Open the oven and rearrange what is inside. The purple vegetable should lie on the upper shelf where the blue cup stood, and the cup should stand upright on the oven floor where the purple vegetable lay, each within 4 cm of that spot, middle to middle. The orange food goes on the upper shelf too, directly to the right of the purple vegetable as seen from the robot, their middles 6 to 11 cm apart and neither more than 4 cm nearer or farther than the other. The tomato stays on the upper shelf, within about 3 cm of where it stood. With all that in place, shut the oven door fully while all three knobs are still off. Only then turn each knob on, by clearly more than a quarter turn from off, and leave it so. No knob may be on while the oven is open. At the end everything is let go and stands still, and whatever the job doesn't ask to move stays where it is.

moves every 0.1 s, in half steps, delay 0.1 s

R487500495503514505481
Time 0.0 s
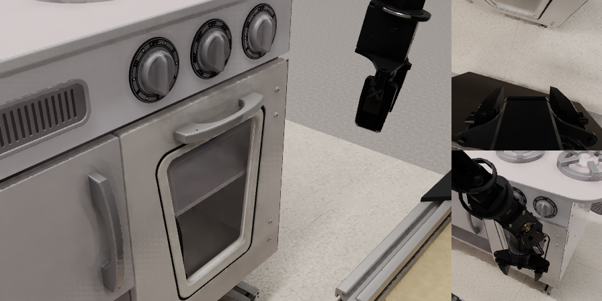C529 R539563378484599501458495409056

R471502482505528511481
R467502479507534513490
R468502474505534515500
R468502474503532516500
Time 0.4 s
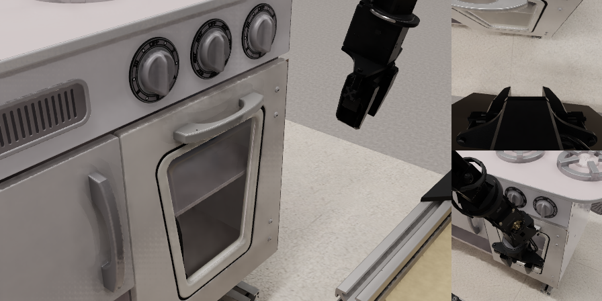C529 R533563378477597511441495419038

R470504476504532518500
R474506477504528518500
R476506477500530518500
R477506480498530521500
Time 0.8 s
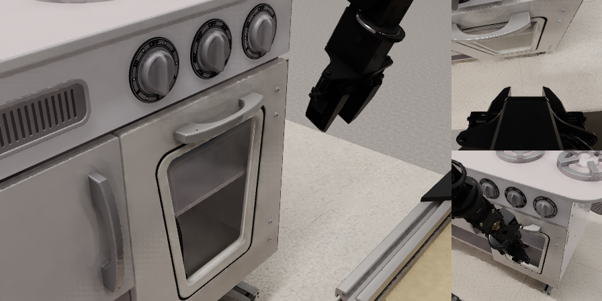C529 R525562375465591523424487437038

R479508480498530521500
R484510481497528523500
R486510483497524523500
R488510484495524524500
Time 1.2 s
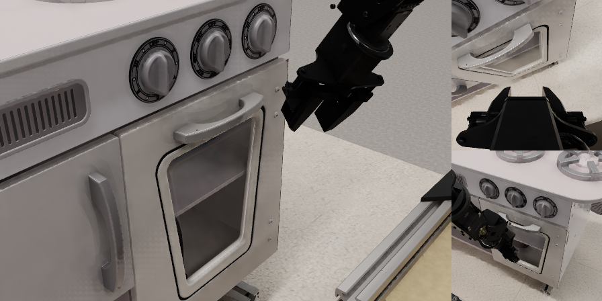C529 R520562374454583532415470457038

R488510484493524524500
R491510486491522524500
R491508488491522524500
R494508489491522524500
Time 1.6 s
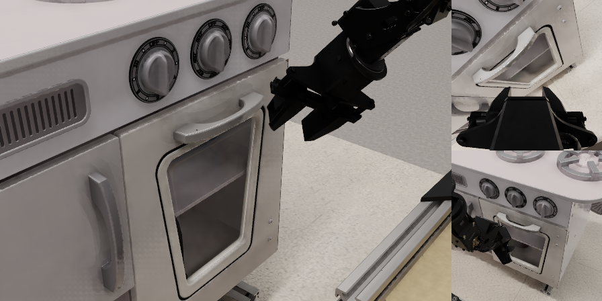C529 R516562373445574537417452472038

R494506491491522526500
R498508492491522524500
R499508494489522525500
R497506495489522525500
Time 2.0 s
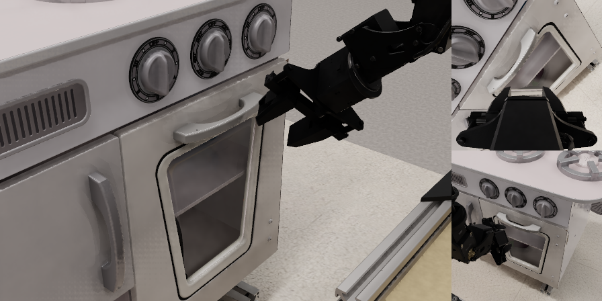C529 R513562372435563543427433487038

R497506497490522527500
R496504499490520527500
R496506501489522525500
R495504505491522526500
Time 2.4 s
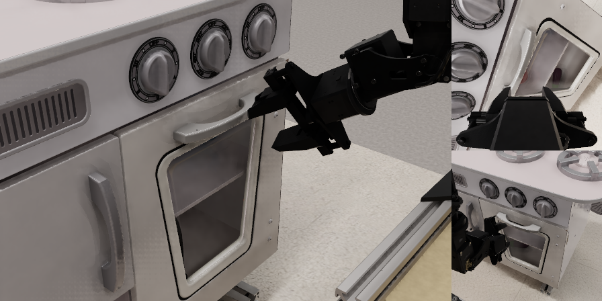C529 R510562373429551549443418503038

R491506504492520528500
R488508511492520528500
R485510514492520528500
R482514518494516520500
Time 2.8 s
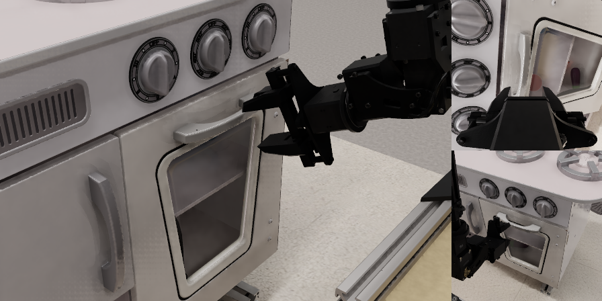C529 R508563376427537558467407518038

R480516519496508511500
R482514520496508509500
R490510512497506507500
R492508510
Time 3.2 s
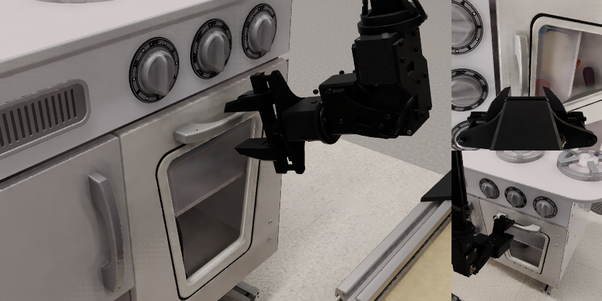C529 R503565378427533559473406520038

R494510510
R494508511
R495508507
R495508505
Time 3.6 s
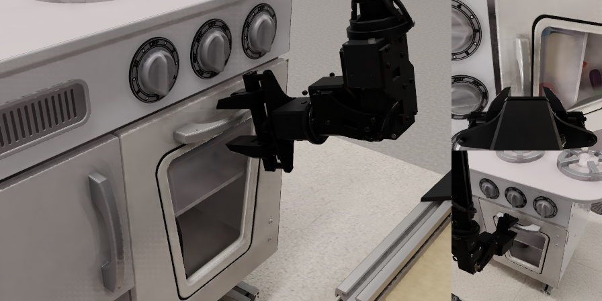C529 R501565381427530561477405520038

R497510503
R497510505
R498508502
R500506502
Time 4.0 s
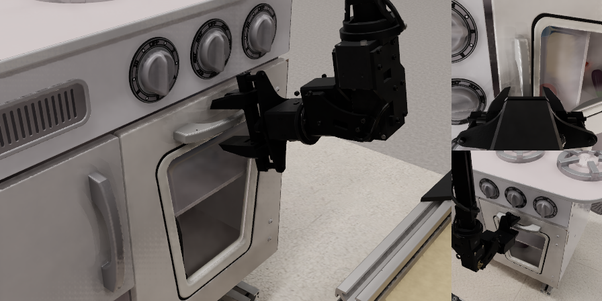C529 R500566382427530561478405521038

R503506497
R503506497
R503506497
R503504497
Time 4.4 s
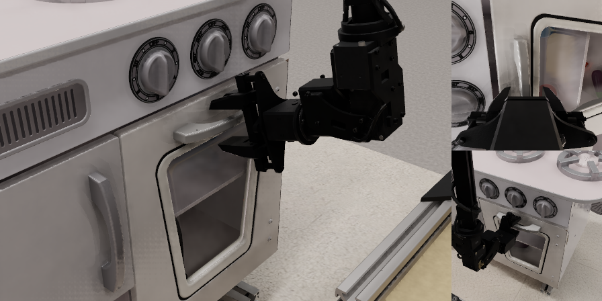C529 R500566382427531561478405521038

R502504498
hold
hold
hold
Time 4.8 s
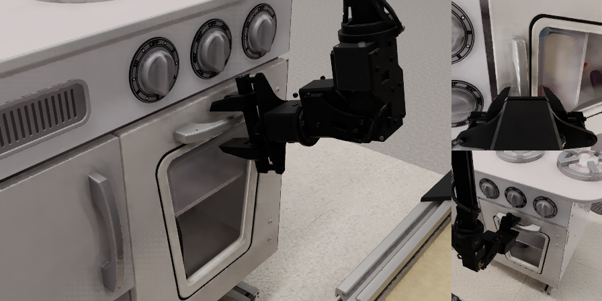C529 R500566382427531561477405521038

hold
R502498500500500500462
R504500499500500500462
R518498490500484500476
R536504480498470498487
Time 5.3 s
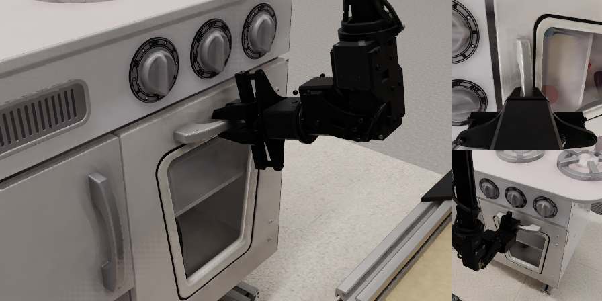C529 R500565382424529559478404518013

R549504479498464498487
R552502484498466498487
R552502493497468497490
R553502499499468496490
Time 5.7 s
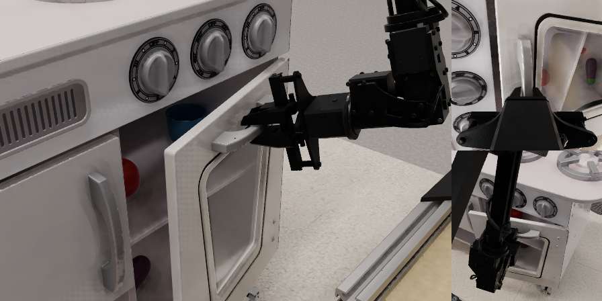C529 R509565378411528535473404510013

R552504503499468496490
R553504509499470496490
R552504511501468496490
R551506517501468496490
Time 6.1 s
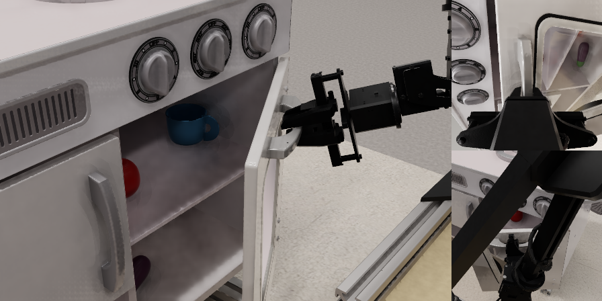C529 R517565377405529512471404503013

R551506517501468496490
R551506519503468495490
R548504522503468495490
R548504522503466495490
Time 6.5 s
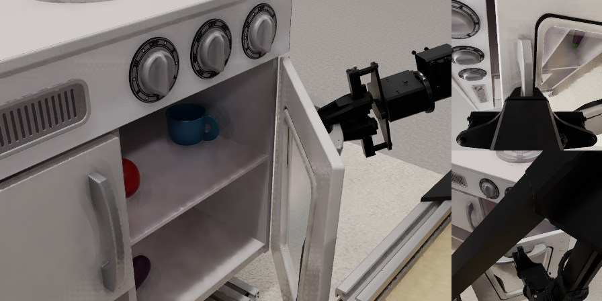C529 R527565379406530483471404494013

R549504526503464495490
R546504525503464497490
R528504516503480497490
R524504515502484498490
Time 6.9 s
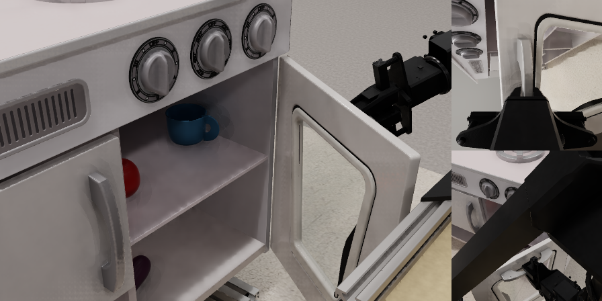C529 R534565382412531463471405487013

R528504516500478498490
R529504518502476500490
R519504512502488498490
R515504511502490498490
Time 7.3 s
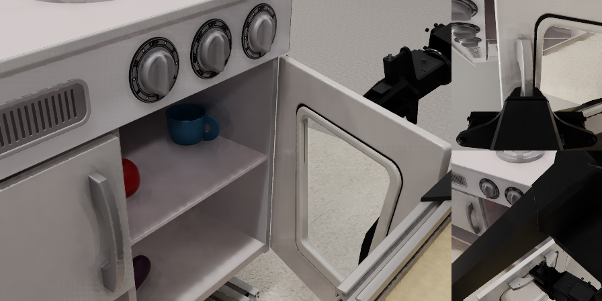C529 R538565384419531451473405483013

R515504511502488498490
R515504511502488498490
R515504511502488498490
R515504511502488498490
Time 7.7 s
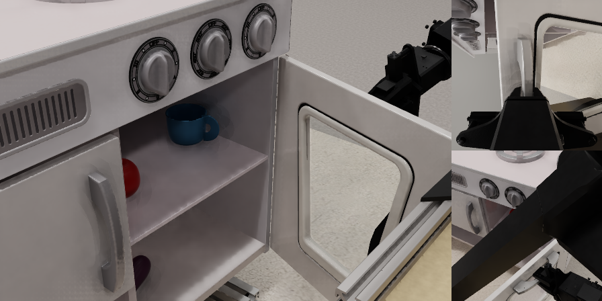C529 R540565386423532445475405481013

R515504511502490498490
R512504508502490498490
R510504506502494498490
R507504505
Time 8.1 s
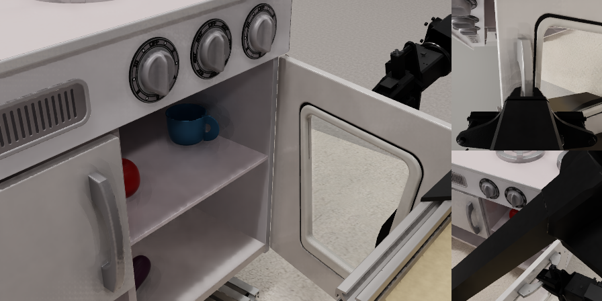C529 R541565387425531441476405480013

R507504503
R507504505
R507504503
R507504503
R507504503
R507504503
R509502504502498498533
R509502504502498498533
R523490520500502500526
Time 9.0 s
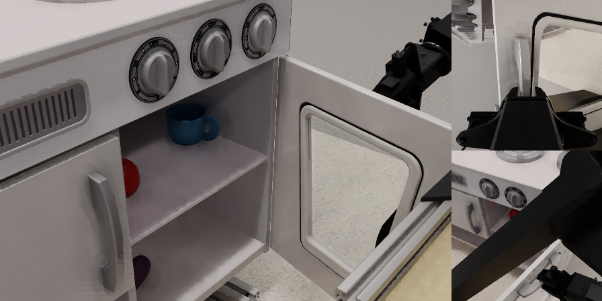C529 R542566388427534441474406478039

R535478527498500502506
R522468534503502505500
R499460531508502508500
R460448525518500515500
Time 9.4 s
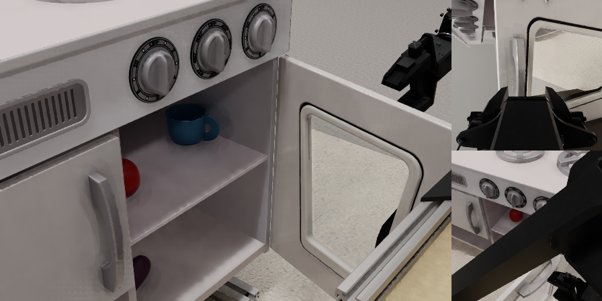C529 R547564393426535442476406475045

R436436524527500519500
R422434509531498522500
R426440498534500523500
R438454481531506522500
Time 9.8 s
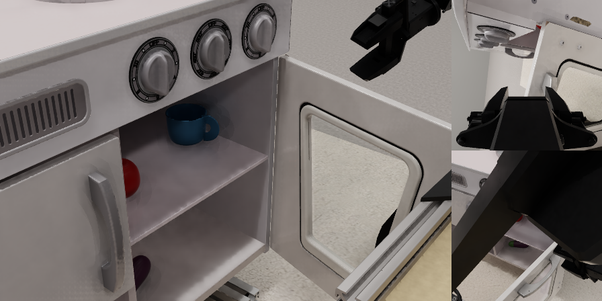C529 R534552398421536450488411455045

R448466468531510518500
R458478456530512516500
R458486450531514518500
R461494445530516516500
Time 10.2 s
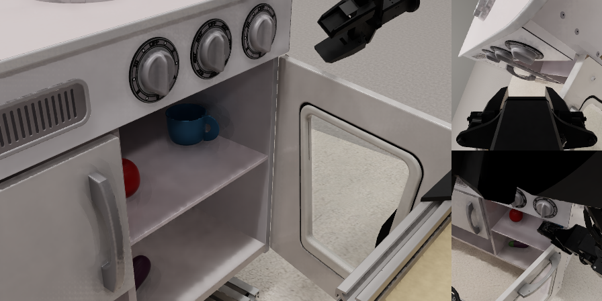C529 R525548392412536467493424435045

R460498441529516512500
R458506440529516510500
R456514438530516508500
R474510455515508503500
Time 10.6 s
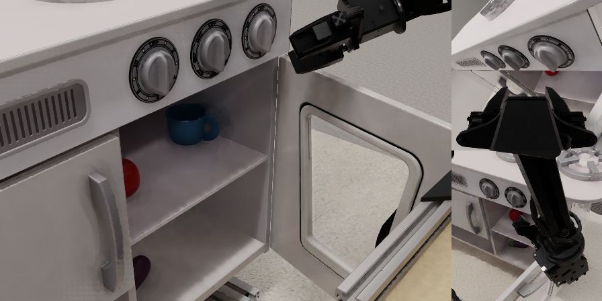C529 R517549384407534486490440421045

R474520459513506501500
R465532461523512501500
R468534456516508499500
R467542454514504497500
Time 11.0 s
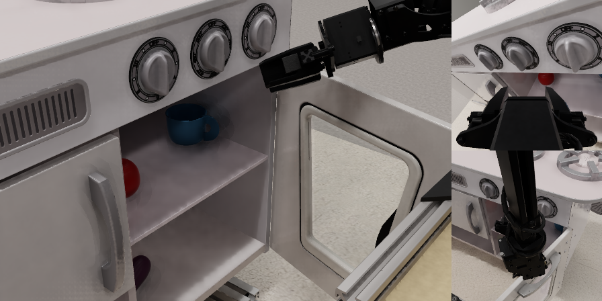C529 R509555377406535500483455412045

R464550467518508496500
R463558461517508494500
R477534468510502498500
R480538476510500498500
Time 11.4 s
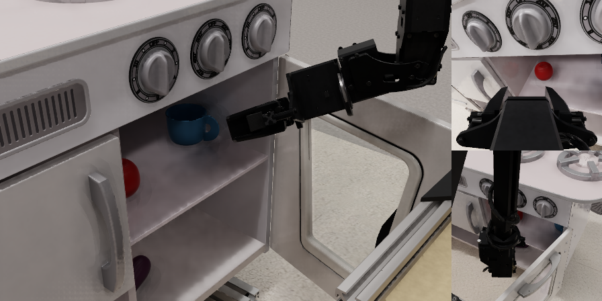C529 R503564372408537510477465409045

R476550485518506498500
R476568483520508496500
R483542479512500497500
R488544490510500500500
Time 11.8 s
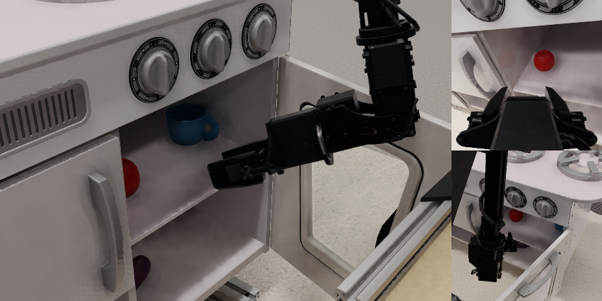C529 R499576368409539516473475407045

R488558501516504500500
R487572499518504498500
R492544493512500499500
R490542500512502499500
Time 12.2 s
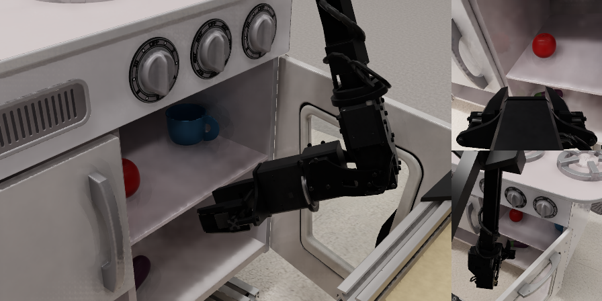C529 R497586368410537521471484406045

R488556511516504499500
R485570507518500498500
R492546508512502499500
R485540514510502500500
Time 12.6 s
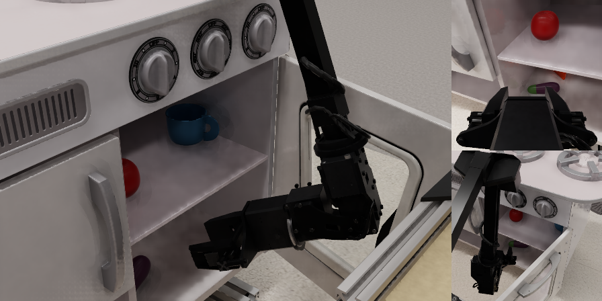C529 R494599370411537526470494405045

R477548524515502501500
R475552526516502500500
R486542519512502497500
R488530519510504498500
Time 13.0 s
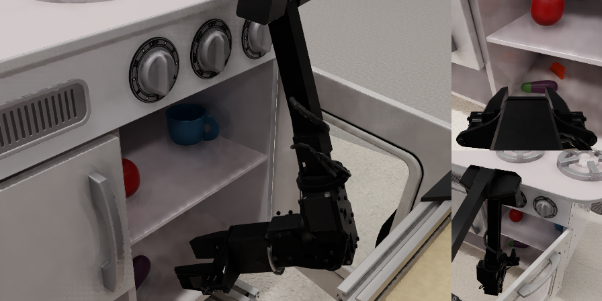C529 R489606373410534528471502404045

R488524519508504500500
R487522517508502500500
R491516514506502499500
R492512512504502499500
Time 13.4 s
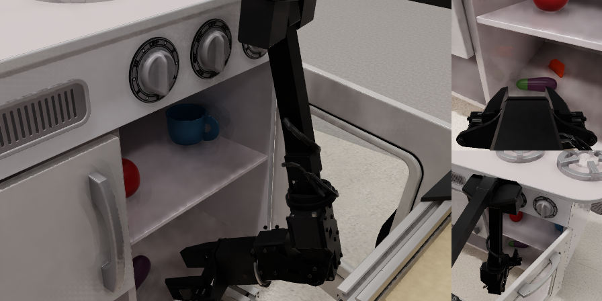C529 R486612375411533530471507405045

R494508510504502501500
R496508511
R498508509504502499500
R496506509
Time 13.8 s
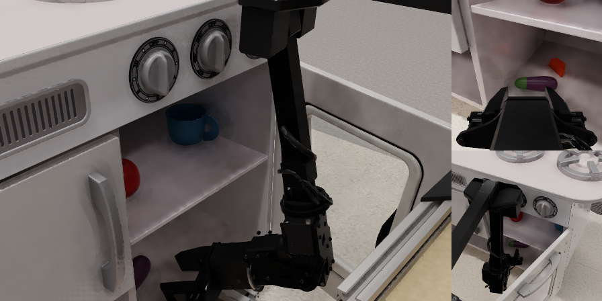C529 R485614377411533530471509405045

R496506509504502501500
R498504509
R501502506
R501498506
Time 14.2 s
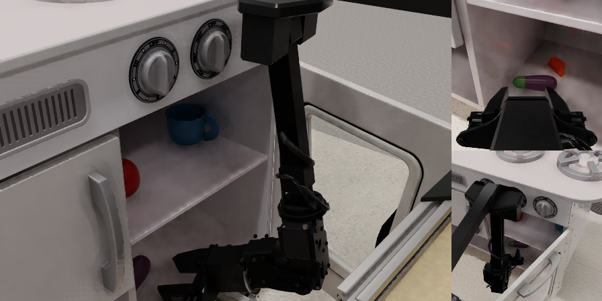C529 R484616377410533530471510405045

R501498504
R501498504
R501498504
R501498504
hold
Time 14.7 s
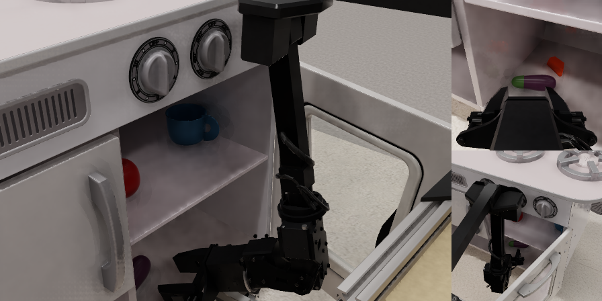C529 R484616378411533531471510405045

hold
R495496503505486497500
R491494506507472494500
R490494510507466494500
R487490517509466496500
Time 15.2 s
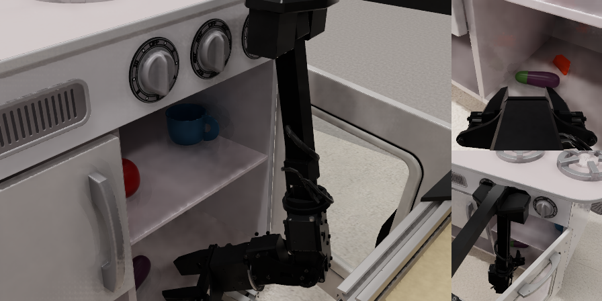C529 R485617377409536521483514403045

R487490517510466498500
R492492518509466496500
R490496521509466496500
R489500525512466497500
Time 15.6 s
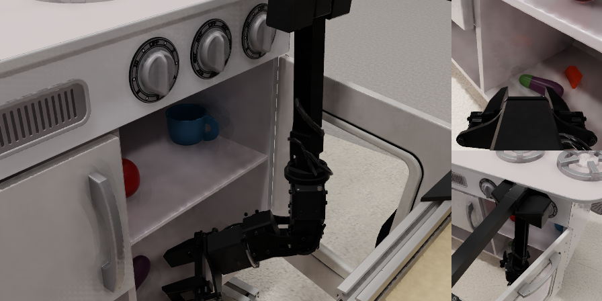C529 R483616380408539497513521403045

R477506528508474498500
R467510528504484499500
R461510511502492502500
R462510496
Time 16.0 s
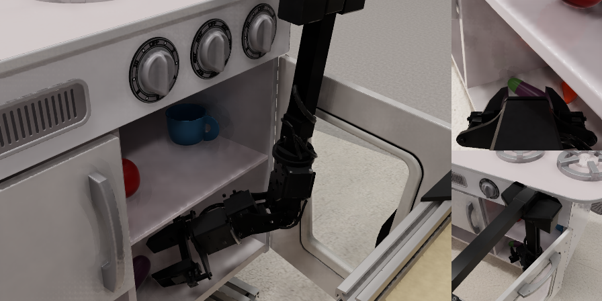C529 R477616386409539488524528407045

R466512487
R464510483
R473514488
R484520491
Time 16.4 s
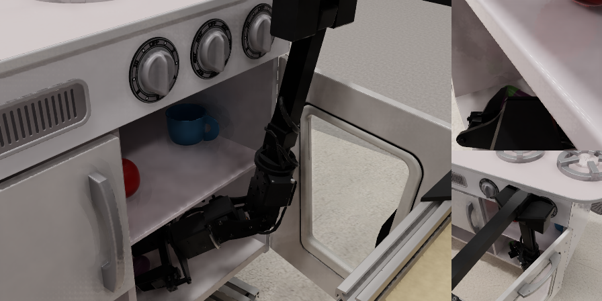C529 R471618385409539487526529408045

R491514496496516499500
R491504498498532498500
R492502493498534498500
R494500489498532498500
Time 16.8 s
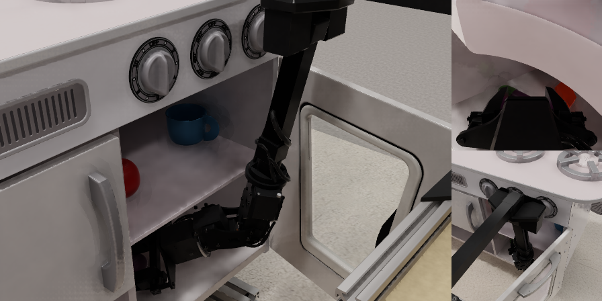C529 R468620387408538506505527404045

R492500492498534498500
R492500493500534498500
R502490491498516498500
R512482487
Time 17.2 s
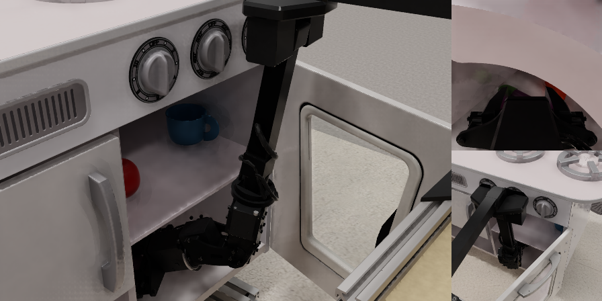C529 R467619387412539526484526405045

R524490499488490501500
R533502501480484502500
R538508514479488505500
R533510511480490504500
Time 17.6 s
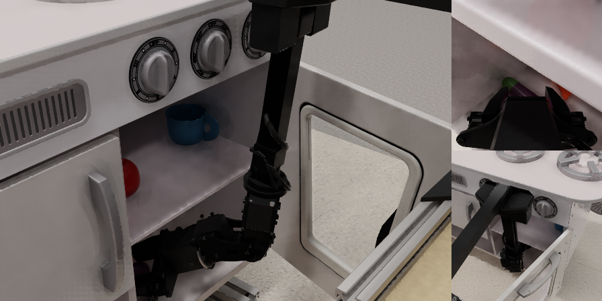C529 R472619386409540513494518402045

R523504509484492503500
R517506502490494500500
R513504501490494502500
R508502500490494502500
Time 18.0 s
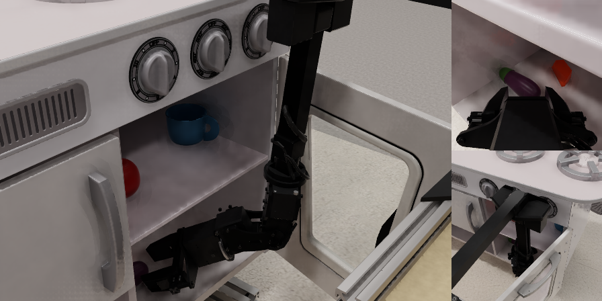C529 R476620387409541505499510401045

R513504501490494502500
R511502502490494502500
R511502504492496502500
R511502502492496502500
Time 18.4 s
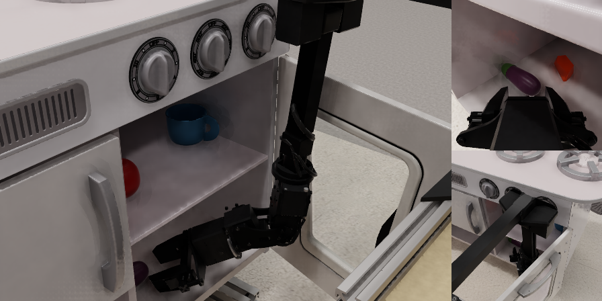C529 R479621388408540500502505400045

R506502501495496503500
hold
hold
R499498496
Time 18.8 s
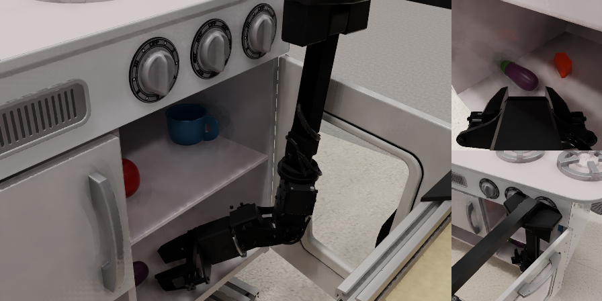C529 R480622388408539498503503400045

R499498496
hold
hold
hold
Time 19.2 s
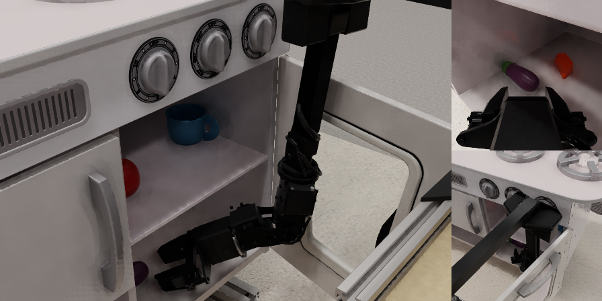C529 R480621388408539497504502400045

hold
R500500500500500498510
R500502498500500498510
R498500500500500500506
hold
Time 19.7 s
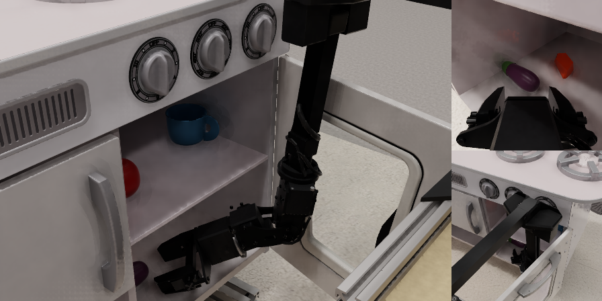C529 R480621388408539497504502400054

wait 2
R483508498500496500500
R470514494498492500500
R472512496500492500500
R476510491
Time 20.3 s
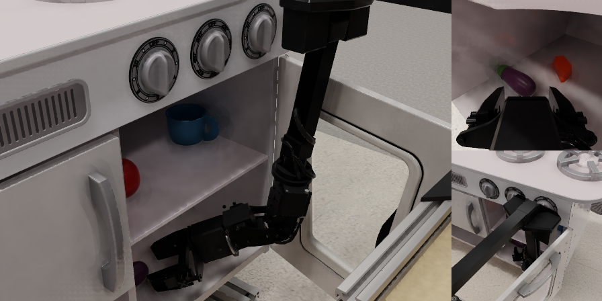C529 R477622389407537496505501400054

R476506493
R478504495
R487502497
R491504498
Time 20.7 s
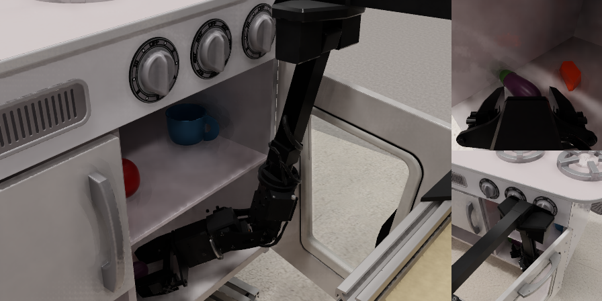C529 R472623388408538493509502400054

R489504498
R489504498
R489504496
R487502499
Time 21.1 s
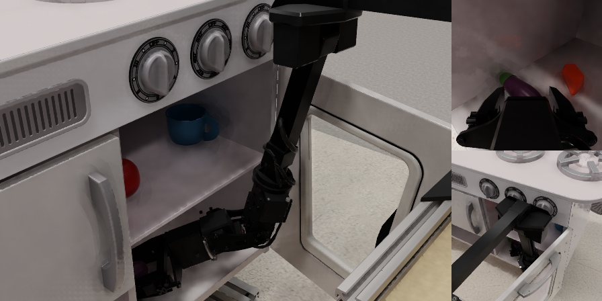C529 R470623387408538492509502400054

R490502500
R492500502
hold
hold
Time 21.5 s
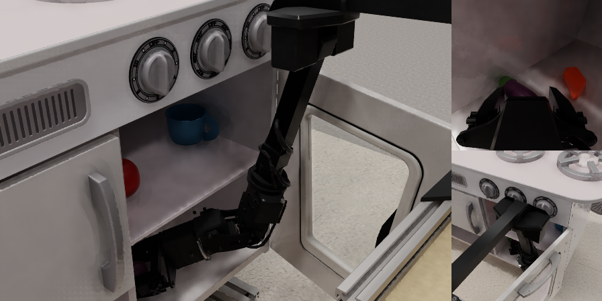C529 R469623387408538492510502400054

hold
hold
hold
hold
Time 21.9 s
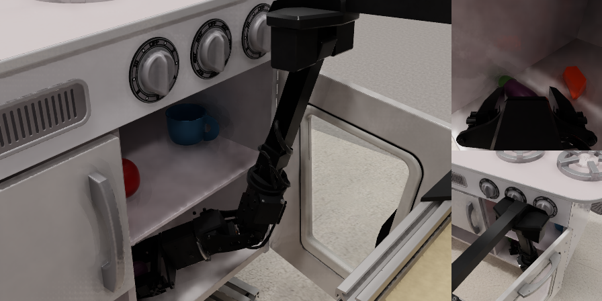C529 R469623387408538492509502400054

hold
R500500500500500500494
R500500500500500500494
R500500500500500500488
R500500500500500502488
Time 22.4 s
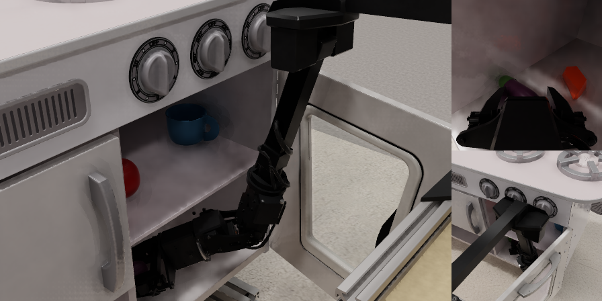C529 R468623387408538492509502400047

R500500500500500500488
R502502500500500500488
R500500500500500500488
R500500500500500500488
